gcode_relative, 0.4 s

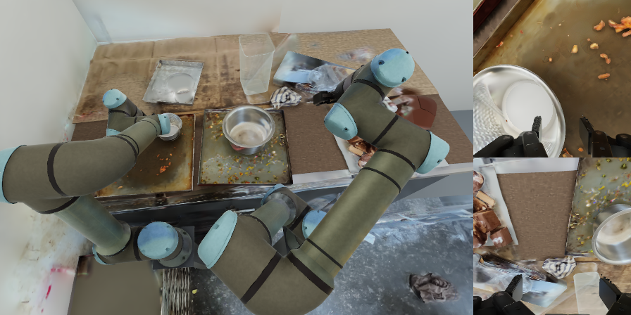R 369 -335 713, 47 -1 -88, 1 100 -1, 88. L 522 377 377, 15 -15 -98, -69 69 -21, 47. Camera -133 1 1321, 46 -1 -89, -6 -100 -2

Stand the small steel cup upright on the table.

T2 G91 G1 X2.2 Y-2.4 Z-16.8 A0.0 B0.0 C0.0 S5.9
